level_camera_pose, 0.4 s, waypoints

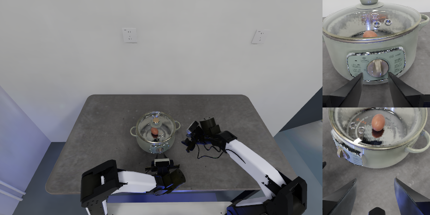R 141 688 443, -54 73 42, 62 0 78, 45. L 14 764 385, -12 32 94, 99 6 10, 33. Camera 884, 2 72 70, 100 -2 0
R535672361446573542562500578045 L503691346488532594599506510033

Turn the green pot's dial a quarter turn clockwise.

R535672361446573542562500579045 L505698345480522596598501520032
